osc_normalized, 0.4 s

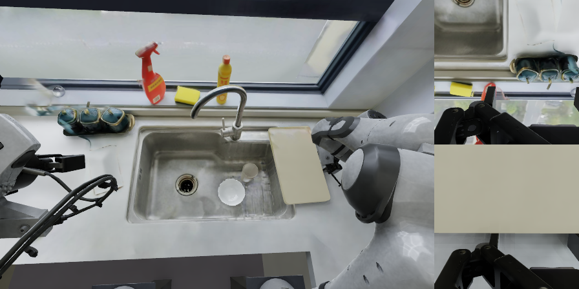R 494 -524 6, -1 2 -100, 100 3 -1, 80. L 351 306 397, 48 -1 -88, 1 100 0, 89. Camera 151 1 867, 45 -8 -89, -4 -100 7

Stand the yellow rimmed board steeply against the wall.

[0.000, 0.004, 0.003, -0.003, 0.001, 0.005, -0.81, 0.000, 0.000, 0.000, 0.000, 0.000, 0.000, -1.00]
